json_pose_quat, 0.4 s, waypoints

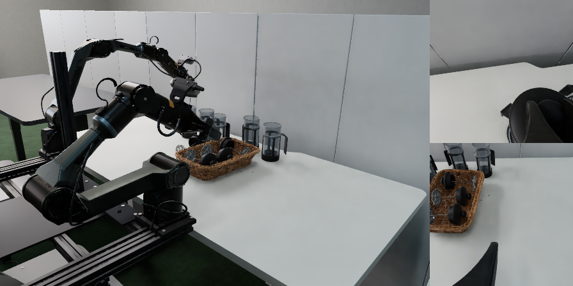R 107 -313 272, 85 1 -53, -1 -100 -2, 98. L 582 240 233, 72 -9 -69, -15 -99 -3, 26. Camera -487 -923 558, 68 64 -35, 69 -72 1
{"right": {"position": [0.107, -0.313, 0.272], "rotation": [0.008, -0.875, 0.009, -0.485], "gripper": 0.098}, "left": {"position": [0.582, 0.240, 0.233], "rotation": [0.017, 0.916, -0.076, 0.393], "gripper": 0.026}}

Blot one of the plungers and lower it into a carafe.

{"right": {"position": [0.107, -0.313, 0.273]}, "left": {"position": [0.568, 0.242, 0.199], "rotation": [0.015, 0.886, -0.075, 0.457], "gripper": 0.000}}
